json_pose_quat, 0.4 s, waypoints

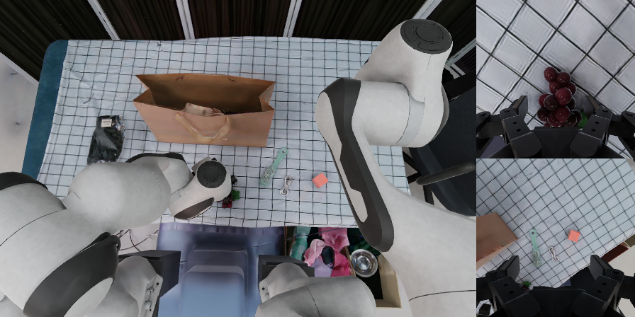R 429 -326 360, 0 0 -100, -59 -81 0, 85. L 288 -11 27, 0 0 -100, 61 -79 -1, 69. Camera 153 -82 1026, 26 1 -97, 4 -100 0
{"right": {"position": [0.429, -0.326, 0.360], "rotation": [0.002, -0.950, 0.311, 0.000], "gripper": 0.085}, "left": {"position": [0.288, -0.011, 0.027], "rotation": [0.002, -0.947, -0.322, 0.001], "gripper": 0.069}}

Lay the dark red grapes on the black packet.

{"right": {"rotation": [0.001, -0.950, 0.311, 0.000]}, "left": {"position": [0.289, -0.011, 0.019], "rotation": [0.002, -0.948, -0.318, 0.001], "gripper": 0.029}}
